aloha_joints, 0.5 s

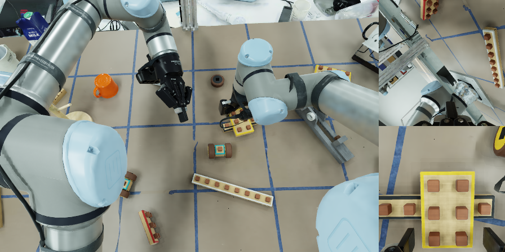R joints 98 -64 103 -131 -90 -186, 566 -159 44, 0 0 -100, -23 97 0, 81. L joints -102 -139 -48 -149 64 -59, 469 21 225, -90 -26 -35, 44 -57 -70, 0. Camera 177 -20 802, 42 4 -91, -2 -100 -5
[-1.776, -2.429, -0.830, -2.606, 1.121, -1.030, 0.00, 1.706, -1.121, 1.806, -2.280, -1.576, -3.238, 0.93]

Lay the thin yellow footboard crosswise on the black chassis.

[-1.776, -2.429, -0.830, -2.606, 1.121, -1.030, 0.00, 1.705, -1.105, 1.816, -2.305, -1.576, -3.240, 0.93]
